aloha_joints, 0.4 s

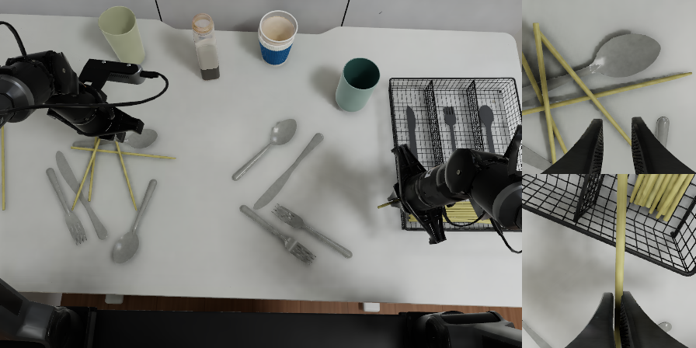R joints 4 83 -33 12 37 62, 223 -254 89, 11 16 -98, -92 -35 -17, 3. L joints -2 104 -61 -13 47 18, 336 254 96, 6 -15 -99, -22 -97 13, 18. Camera -1 -1 845, 33 -1 -94, 1 -100 2
[-0.033, 1.823, -1.067, -0.235, 0.819, 0.318, 0.18, 0.070, 1.442, -0.568, 0.215, 0.648, 1.078, 0.03]

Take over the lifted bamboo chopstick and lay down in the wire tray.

[0.054, 1.876, -1.084, -0.084, 0.735, 0.341, 0.17, -0.066, 1.484, -0.615, 0.028, 0.732, 1.350, 0.00]
